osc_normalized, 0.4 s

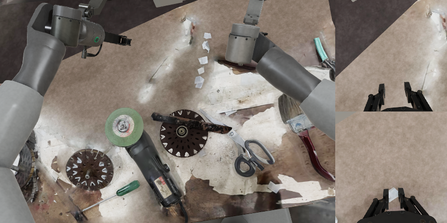R 582 -185 46, 51 -24 -83, -43 -90 0, 17. L 623 186 122, 34 -18 -93, -47 -88 0, 36. Camera 158 -47 850, 29 17 -94, -16 -96 -22

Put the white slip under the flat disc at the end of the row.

[0.052, 0.068, -0.008, -0.001, 0.001, 0.072, 0.66, 0.000, 0.000, 0.000, 0.000, 0.000, 0.000, -0.01]
